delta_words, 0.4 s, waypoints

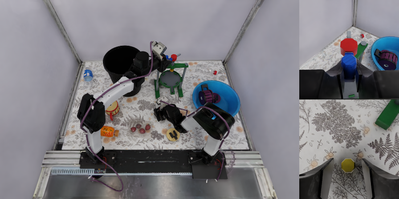R 47 932 470, -58 44 69, 77 0 64, 53. L 98 632 623, 79 2 61, 61 -3 -79, 16. Camera 961, -1 86 51, 100 1 0

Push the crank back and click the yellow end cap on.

R left 2 down 1 ccw 1 close 1 L right 1 down 2 away 3 tipaway 1 close 16
